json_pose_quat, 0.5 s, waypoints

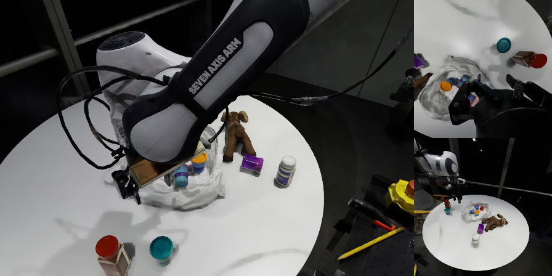R 586 238 125, -1 0 -100, 18 98 0, 76. Camera 254 444 608, 49 -58 -65, -77 -64 0
{"arm": {"position": [0.586, 0.238, 0.125], "rotation": [0.005, -0.091, -0.996, -0.001], "gripper": 0.076}}

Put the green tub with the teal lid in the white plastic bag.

{"arm": {"position": [0.515, 0.288, 0.131], "rotation": [0.001, -0.048, -0.999, 0.000], "gripper": 0.075}}
